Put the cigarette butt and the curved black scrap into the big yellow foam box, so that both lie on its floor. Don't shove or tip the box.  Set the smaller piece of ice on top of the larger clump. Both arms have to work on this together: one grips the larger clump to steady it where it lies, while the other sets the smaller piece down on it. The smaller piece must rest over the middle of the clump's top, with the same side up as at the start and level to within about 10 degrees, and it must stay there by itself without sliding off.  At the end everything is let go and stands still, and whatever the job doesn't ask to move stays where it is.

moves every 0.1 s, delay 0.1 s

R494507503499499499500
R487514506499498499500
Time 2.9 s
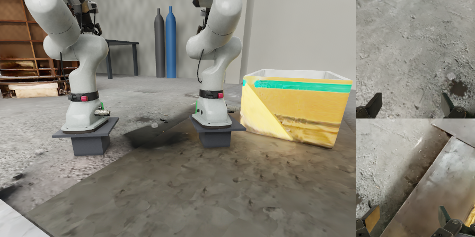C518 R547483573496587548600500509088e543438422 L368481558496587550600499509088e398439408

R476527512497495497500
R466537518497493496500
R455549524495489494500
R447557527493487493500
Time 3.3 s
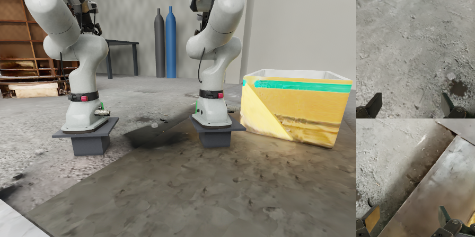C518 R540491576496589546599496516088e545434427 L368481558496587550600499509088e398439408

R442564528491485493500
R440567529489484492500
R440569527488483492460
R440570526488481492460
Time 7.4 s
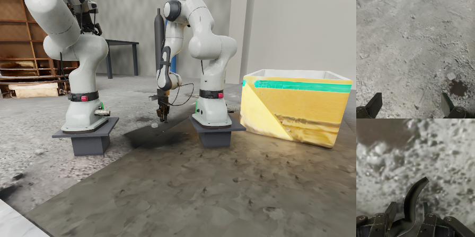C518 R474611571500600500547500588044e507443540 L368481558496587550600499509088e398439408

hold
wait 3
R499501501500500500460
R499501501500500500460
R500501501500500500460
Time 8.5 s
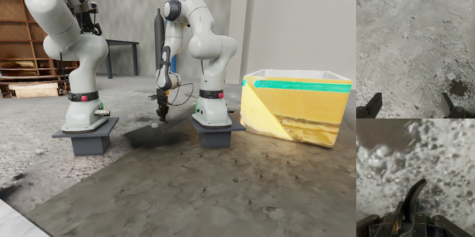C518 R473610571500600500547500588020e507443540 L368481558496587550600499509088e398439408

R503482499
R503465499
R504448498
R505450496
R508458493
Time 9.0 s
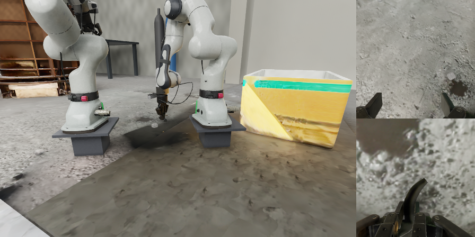C518 R471604574499600502547499588020e508440538 L368481558496587550600499509088e398439408

R511471490
R511482487
R509488487
R508489489
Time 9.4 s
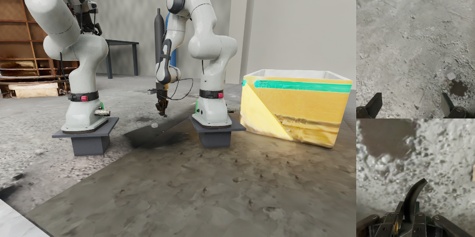C518 R472600573499600502547498588020e511435536 L368481558496587550600499509088e398439408

R507488492
R505489496
R503491498
R501496499
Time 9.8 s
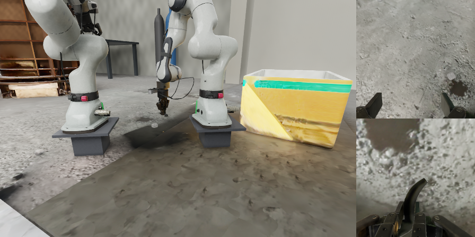C518 R474597571500600501548500588020e513433534 L368481558496587550600499509088e398439408

hold
R498503500
R498504501
R498504501
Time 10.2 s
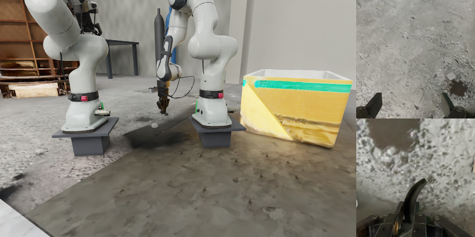C518 R474596571500600501547500588020e514432533 L368481558496587550600499509088e398439408

R498504501
R498504501
R498504501
R498504501
R498504501
R501494502
R505483502500501500490
R516466504500503500490
R528449506500505499490
R547433510501507499490
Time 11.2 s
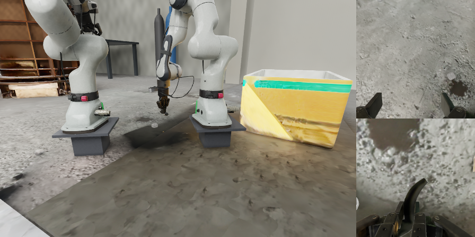C518 R474594571500600499549501587020e516430532 L368481558496587550600499509088e398439408

R563423511501509499490
R576422510502510499490
R583425509502511499490
R585431508502511498490
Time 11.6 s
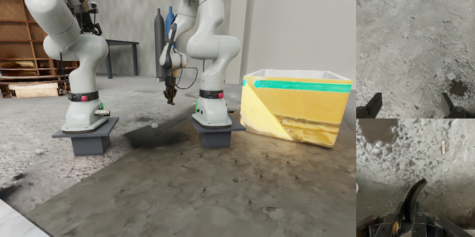C518 R489577577499600498557502582020e528419520 L368481558496587550600499509088e398439408

R584435508502512498490
R583440510503513498490
R584442511503513499490
R585445509502514499490
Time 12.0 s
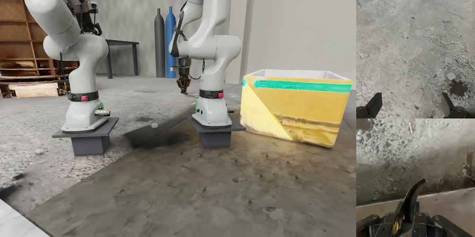C518 R516558582500600499567501574020e536412501 L368481558496587550600499509088e398439408

R585446507502515499490
R584447504502515499490
R584446503502515499490
R585446500501515499490
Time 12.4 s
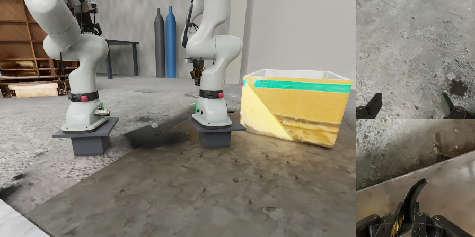C518 R537546584499600499577502564020e540410490 L368481558496587550600499509088e398439408

R587446497501515498490
R589448492501515497490
R591449488501516496490
R591451483500516496490
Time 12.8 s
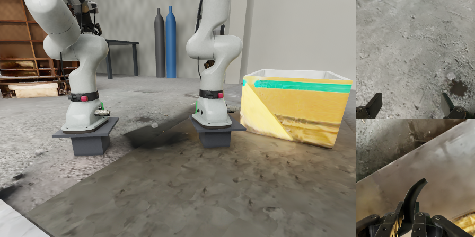C518 R561533584497600500586503551020e542410481 L368481558496587550600499509088e398439408

R591452478500516496490
R591454473500516496490
R590456469500516496490
R590459465499516497490
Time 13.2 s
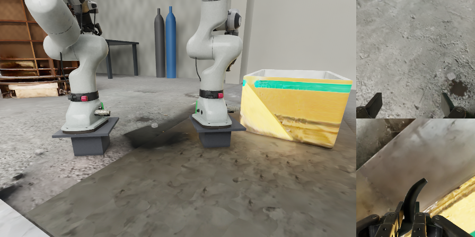C518 R589520578497600501594502534020e543410476 L368481558496587550600499509088e398439408

R590462461499516497490
R591467458499516496490
R591472455498516496490
R590481452497516496490
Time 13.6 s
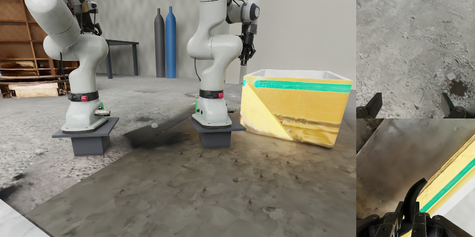C518 R610512568497600503598502521020e544410475 L368481558496587550600499509088e398439408

R591489449496516497490
R590502447495515497490
R590511444495515497490
R585524442494515497490
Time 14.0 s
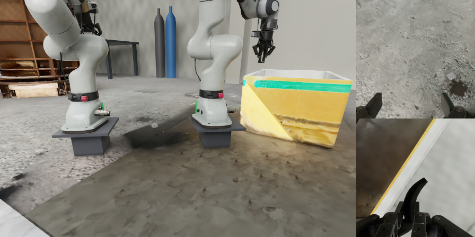C518 R633509554498600505600502506019e547410476 L368481558496587550600499509088e398439408

R581534442495515497490
R572548446495514498490
R564559452496514498490
R555571460496514499490
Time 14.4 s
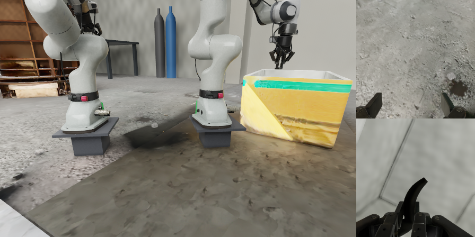C518 R654522536499600503599502490019e556411486 L368481558496587550600499509088e398439408

R548579466496513498490
R540586471496512499490
R534591474496511498490
R528593477496510499490
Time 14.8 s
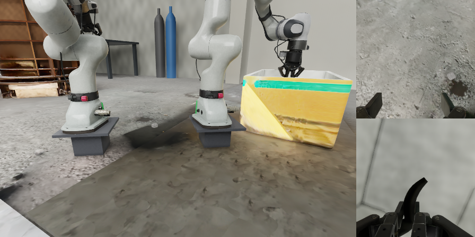C518 R663542530499600503598502479019e566415498 L368481558496587550600499509088e398439408

R524594481496509498490
R520591485497506499490
R519586489497504499490e554548531
R519572493498502499490e548544521
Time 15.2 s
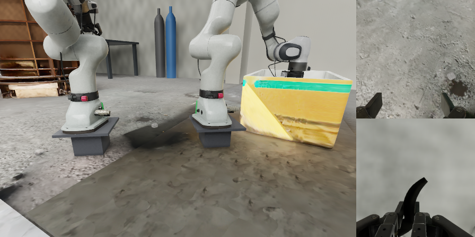C518 R666574525499600501596501470019e581427514 L368481558496587550600499509088e398439408

R518560495
R517544497
R516532498
R515521499
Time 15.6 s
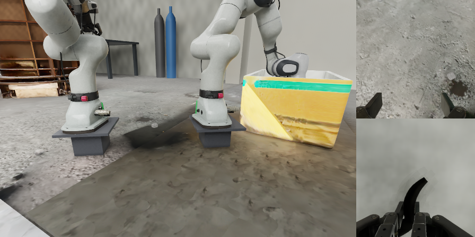C518 R667591523498600500595502469019e592437519 L368481558496587550600499509088e398439408

R514514500
R513509500
R513508499
R512506498
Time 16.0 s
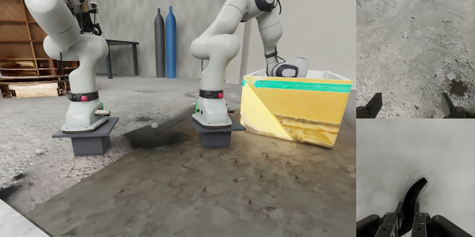C518 R667595524498600500595502469019e594440520 L368481558496587550600499509088e398439408

R512506498
R512504497
R512503498
R512501498500500498529
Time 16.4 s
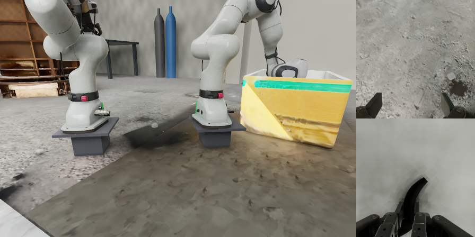C518 R667596524498600500595502469019e595441520 L368481558496587550600499509088e398439408

R511501498500500498529
R511500498500500498529
R511501498500500498520
R509501498500500498508
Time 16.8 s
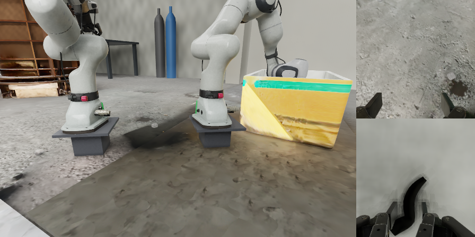C518 R668596524499600500595501469044e595441520 L368481558496587550600499509088e398439408

R507501498
R503501499
hold
hold
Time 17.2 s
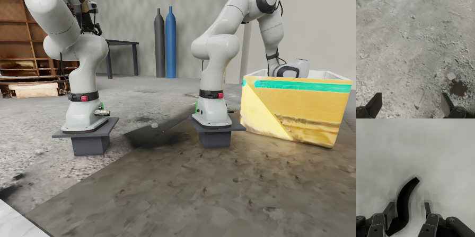C518 R671596523500600500595500469048e596442520 L368481558496587550600499509088e398439408

hold
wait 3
R499489500500499500500
R499478500500498500500
R497458501500496500500
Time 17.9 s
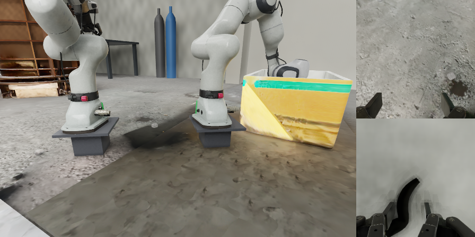C518 R671596524501600500595499470048e595441520 L368481558496587550600499509088e398439408

R495440503500494501500
R487419507500492501500
R479405511500492502500
R468400516500492502500
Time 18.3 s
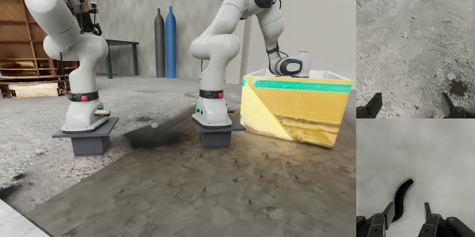C518 R674583525502600499597498477048e590435518 L368481558496587550600499509088e398439408

R460400520500491503500
R455404524501491502500
R453409527501490502500
R451414529501490502500
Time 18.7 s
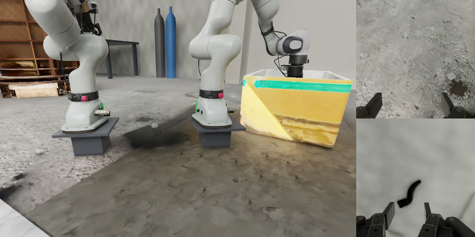C518 R670555533502600499599498488048e575421509 L368481558496587550600499509088e398439408

R450418531500489502500
R449422533500488502500
R449425535500488502500
R444432538500488501488
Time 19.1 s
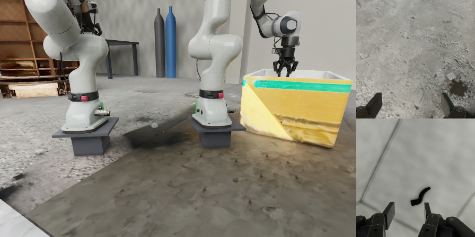C518 R659531545501600501600499501048e562413497 L368481558496587550600499509088e398439408

R441437539499488501488
R433450539498487500488
R426461537498487500500
R419477533498487499500
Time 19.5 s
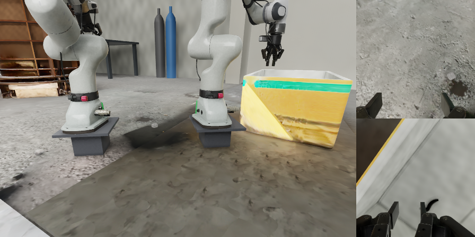C518 R640512562500600502598500518036e553410487 L368481558496587550600499509088e398439408

R414490529498487499500
R410504522498486499500
R408512517498486499500
R410519513498486499500
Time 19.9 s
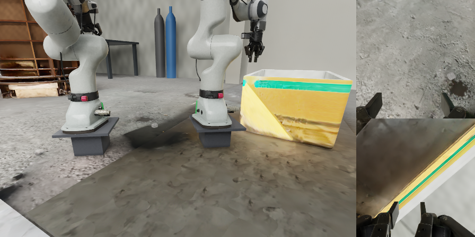C518 R616510575499600501594501534036e547410483 L368481558496587550600499509088e398439408

R412523513499486498500
R414528512500486498500
R415532511500487499500
R415535510500487499500
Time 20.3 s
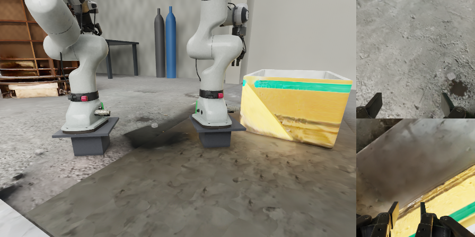C518 R591518583500600499587500550036e544410481 L368481558496587550600499509088e398439408

R415537509501487500500
R416539509501488501500
R417542509501488501500
R419545510500489501500
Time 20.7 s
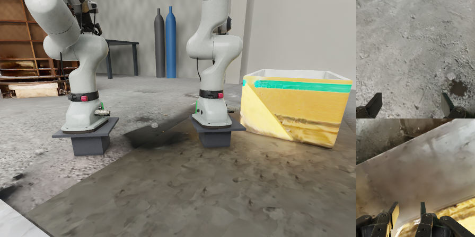C518 R566528588501600501578499563036e542410483 L368481558496587550600499509088e398439408

R421548511499489501500
R421551512498489501500
R422553513498489501500
R422554514498490501500
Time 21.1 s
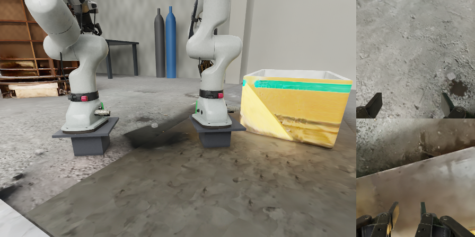C518 R542541592501600502567498574036e540410492 L368481558496587550600499509088e398439408

R423554514498490501500
R423553516498491500500
R424553518498491500500
R426554520498491499500
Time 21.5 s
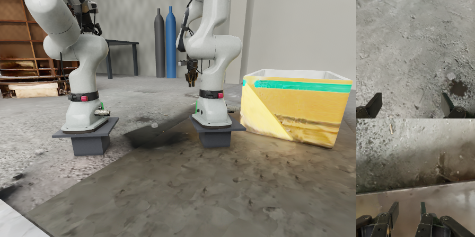C518 R521554595500600502559499581036e538413505 L368481558496587550600499509088e398439408

R427557521499491499500
R429559521499492499500
R429562521499493499500
R433563520499495499500
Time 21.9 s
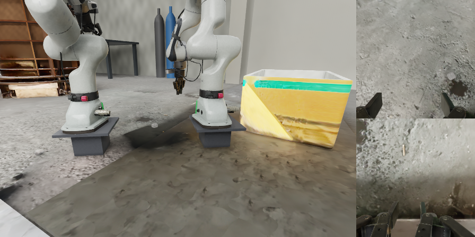C518 R499569600499600501550499586036e532420523 L368481558496587550600499509088e398439408

R436565519499498498500e459551555
R448561518e460550546
R460557516
R475546514
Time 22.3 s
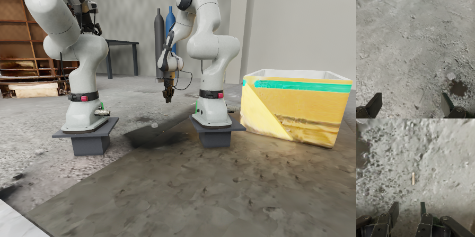C518 R478588604498600500547501588036e522434539 L368481558496587550600499509088e398439408

R486537511
R496522509
R501511507
R503504504
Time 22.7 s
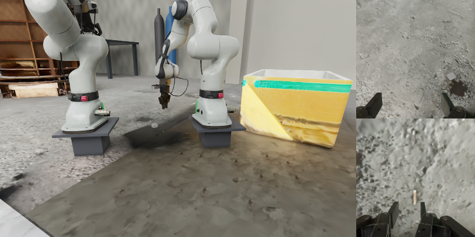C518 R473597606498600499547502588036e517442545 L368481558496587550600499509088e398439408

R503501503
R503500501
R503501500
R503501499
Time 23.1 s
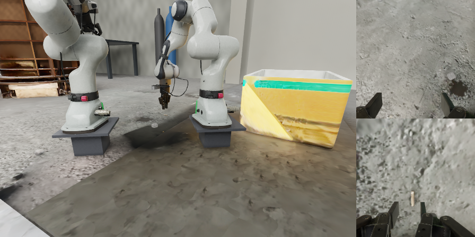C518 R474597607499600500547501588036e517443545 L368481558496587550600499509088e398439408

R502501499
hold
hold
hold
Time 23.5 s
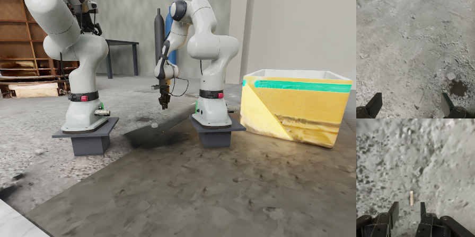C518 R474597607500600501548499588036e516443545 L368481558496587550600499509088e398439408

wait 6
R500512500
R500526499500499500500
R500535500
R499540502
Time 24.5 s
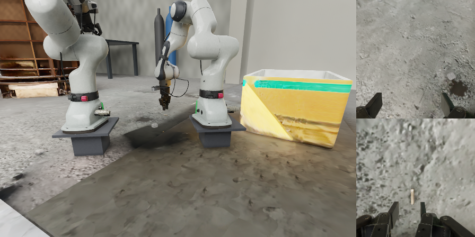C518 R475601605501600499547500588036e515445546 L368481558496587550600499509088e398439408

R497535504
R496528505
R495517506
R495510506
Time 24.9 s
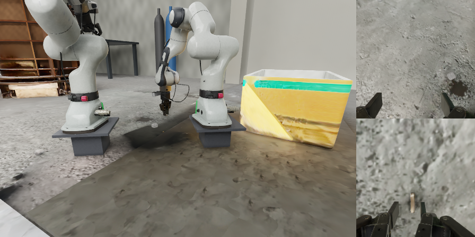C518 R476610605501600499547501588036e514450550 L368481558496587550600499509088e398439408

R496504506
R497503505
R498503504
R498503504
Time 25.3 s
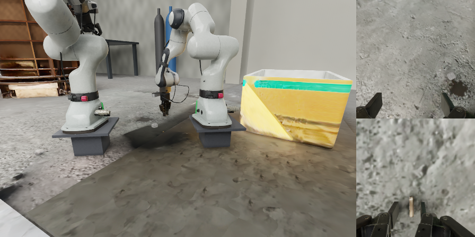C518 R475611605501600499547500588036e513452550 L368481558496587550600499509088e398439408

R497503504
R497503503
R498503502501500501464
R499503501500500501464
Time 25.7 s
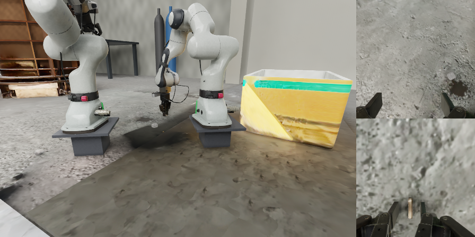C518 R475611606501600500547500588035e513452550 L368481558496587550600499509088e398439408

R500503500500500501465
R502504499499500500480
R502504499499500500493
R502504498499500500493
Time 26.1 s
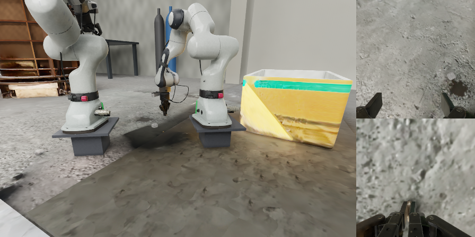C518 R474611607500600501547499588007e513452550 L368481558496587550600499509088e398439408

R502494498499500500493
R502485499
R502468498
R502452498
R503453497
R504458494
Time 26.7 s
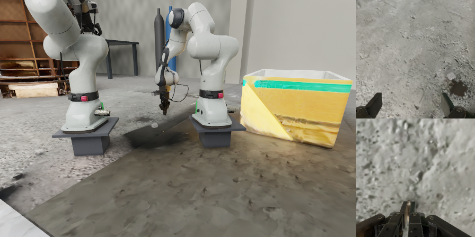C518 R473608609500600502547498588007e513451549 L368481558496587550600499509088e398439408

R505469489
R505479485
R505484484
R505485484
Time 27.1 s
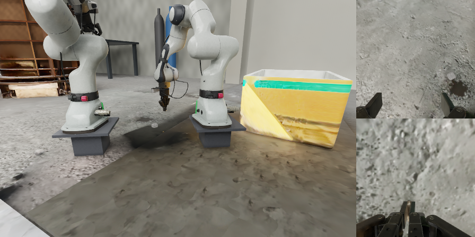C518 R473602610501600502547498588007e514447547 L368481558496587550600499509088e398439408

R504484487
R503485492
R502488496
R500493499
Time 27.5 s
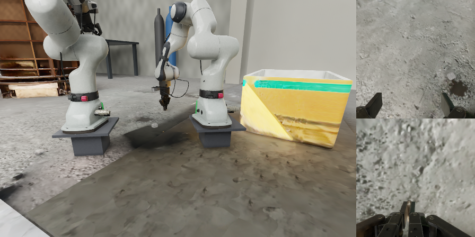C518 R475599606501600500547500588007e516444546 L368481558496587550600499509088e398439408

hold
R498503501
R498505502
R498505502
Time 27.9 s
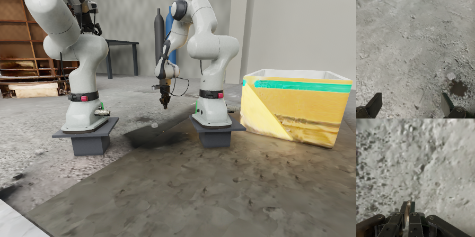C518 R475597606501600500547500588007e517442545 L368481558496587550600499509088e398439408

R498505502
R498505502
R498505502
R498505502
R498504503
R498503504
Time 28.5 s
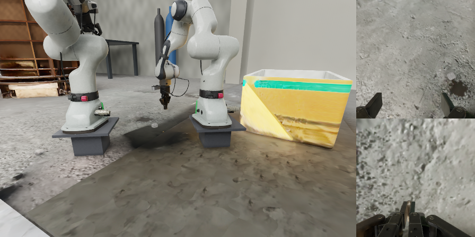C518 R475598605501600499547500588007e517442545 L368481558496587550600499509088e398439408

R497502505
R497501505
R498501504
R499500503
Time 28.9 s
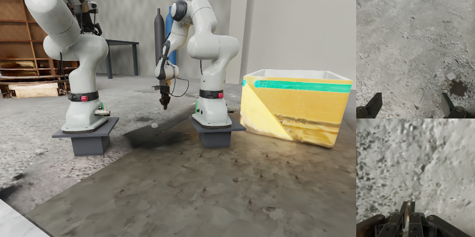C518 R475598606500600500547500588007e517443545 L368481558496587550600499509088e398439408

hold
hold
hold
hold
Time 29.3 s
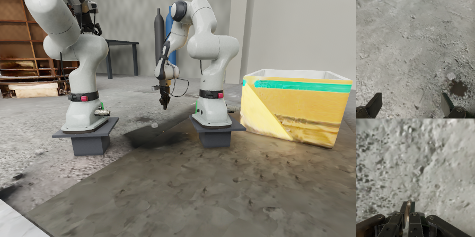C518 R474598606500600500547500588007e517443545 L368481558496587550600499509088e398439408

hold
R504490499
R507480498500502500493
R518464496500504500493
R529448493500505500493
R548434486500506499493
R562425478499508499493
